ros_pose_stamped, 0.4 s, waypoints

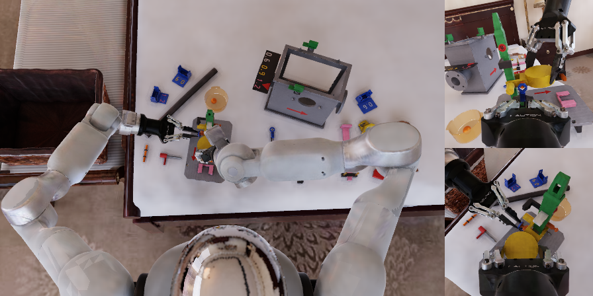R 430 43 125, 43 27 -86, 53 -85 0, 64. L 476 75 103, -5 -94 -33, -98 11 -16, 10. Camera 51 11 1278, 31 -1 -95, 0 -100 1
right_pose: {position: {x: 0.4303, y: 0.0432, z: 0.1248}, orientation: {x: -0.927, y: -0.269, z: -0.251, w: 0.072}}
right_gripper: {position: 0.0639}
left_pose: {position: {x: 0.4756, y: 0.0752, z: 0.1029}, orientation: {x: 0.506, y: -0.640, z: 0.432, w: 0.384}}
left_gripper: {position: 0.0101}

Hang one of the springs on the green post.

right_pose: {position: {x: 0.4308, y: 0.0428, z: 0.1246}, orientation: {x: -0.927, y: -0.268, z: -0.251, w: 0.072}}
right_gripper: {position: 0.0228}
left_pose: {position: {x: 0.4756, y: 0.0685, z: 0.1004}, orientation: {x: 0.506, y: -0.641, z: 0.432, w: 0.384}}
left_gripper: {position: 0.0000}
